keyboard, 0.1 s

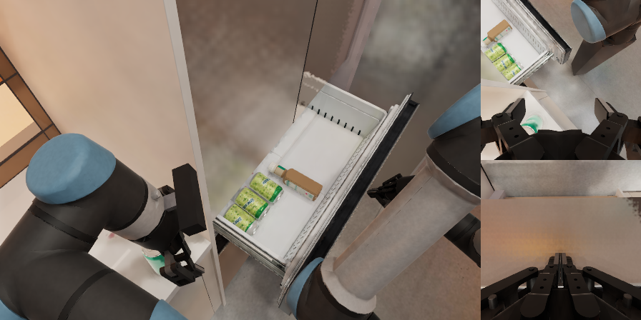R 406 964 501, -46 82 34, -59 0 -80, 1. L -78 575 202, 34 94 4, 21 -3 -98, 84. Camera 1152, 0 84 54, 100 0 0

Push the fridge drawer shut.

R> a4 w3 x1
